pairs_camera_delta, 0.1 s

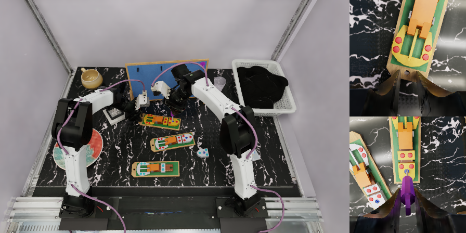R -3 -28 927, -51 39 77, 16 -83 53, 17. L -170 4 1016, 69 33 64, 10 83 -54, 22. Camera 889, 2 -54 -84

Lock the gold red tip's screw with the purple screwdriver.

R: position x=+1 y=+5 z=+7 rotation rx=-1.2 ry=+0.7 rz=-0.5 grip=-16 | L: position x=-5 y=+11 z=+10 rotation rx=-1.5 ry=-2.1 rz=+0.7 grip=+1
